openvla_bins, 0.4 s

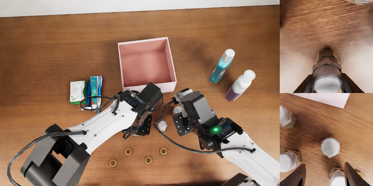R 141 74 838, -19 -9 98, 91 -39 14, 44. L -14 124 863, 2 37 93, 99 14 -8, 31. Camera 894, -2 -37 -93

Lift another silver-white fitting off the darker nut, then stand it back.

128 128 128 128 128 128 119 128 124 121 133 131 126 117
